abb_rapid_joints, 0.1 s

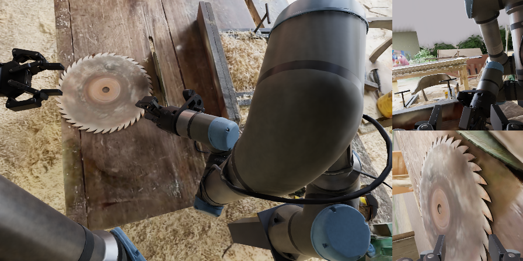R joints -36 -129 -139 55 79 97, 474 37 48, 64 53 -55, -42 -36 -83, 52. L joints -59 -123 -89 -152 43 -169, 491 214 241, -22 -97 6, -96 21 -17, 58. Camera 126 71 724, 33 -24 -91, -29 -95 14
T_ROB_R: MoveAbsJ [-36.0,-129.1,-139.4,55.1,79.1,97.0], vmax, fine, tool0;
T_ROB_R: g_MoveTo 52.2;
T_ROB_L: MoveAbsJ [-58.7,-122.5,-88.6,-151.7,42.8,-168.7], vmax, fine, tool0;
T_ROB_L: g_MoveTo 58.0;

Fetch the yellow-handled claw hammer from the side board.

T_ROB_R: MoveAbsJ [-35.6,-123.6,-140.6,47.8,78.3,96.9], vmax, fine, tool0;
T_ROB_R: g_MoveTo 52.7;
T_ROB_L: MoveAbsJ [-58.7,-120.3,-90.6,-149.4,42.7,-175.5], vmax, fine, tool0;
T_ROB_L: g_MoveTo 57.5;
